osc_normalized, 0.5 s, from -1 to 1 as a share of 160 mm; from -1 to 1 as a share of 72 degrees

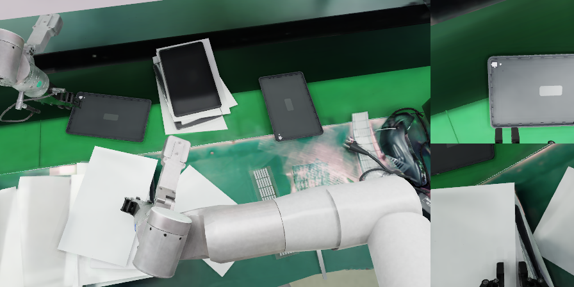R 279 185 108, 38 34 -86, -8 -92 -39, 16. L 496 420 83, 20 0 -98, 0 -100 0, 10. Camera 123 19 852, 38 5 -92, 12 -99 0

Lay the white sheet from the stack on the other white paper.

[-0.003, 0.002, -0.008, 0.001, -0.003, -0.003, 1.00, -0.030, -0.045, 0.114, -0.001, 0.000, 0.000, 0.73]
